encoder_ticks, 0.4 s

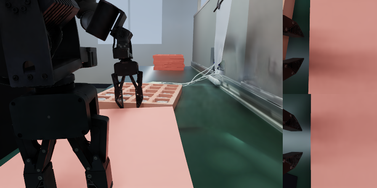R joints 0 -54 17 -41 39 -36 38, 202 -585 37, 6 7 -100, 100 5 7, 47. L joints 2 7 -61 -91 -67 61 -58, 191 -16 35, 9 -7 -99, -100 -4 -9, 47. Camera 314 -853 239, -10 98 -18, 100 10 0
2048,1430,2243,1587,2495,1633,2478,47,2076,2127,1348,1012,1280,2743,1393,47

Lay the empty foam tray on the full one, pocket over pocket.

2112,1448,2221,1475,2478,1722,2500,47,2039,2073,1319,1095,1340,2763,1446,47
